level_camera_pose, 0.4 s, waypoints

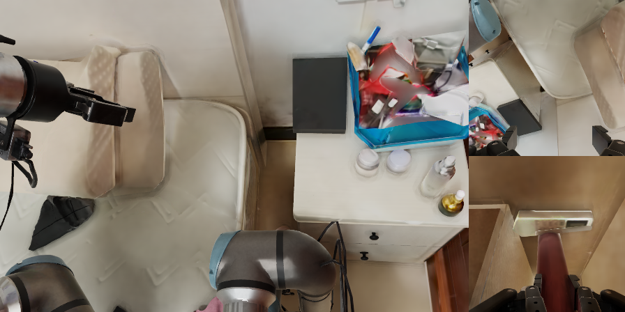R -84 1237 337, 11 61 78, -99 0 14, 34. L -285 446 351, 27 87 41, -86 2 51, 87. Camera 1356, -17 87 47, 98 19 0
R479809334511561578401500514034 L429612338527587541414502551087

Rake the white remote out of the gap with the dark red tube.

R479810329509562578401501511000
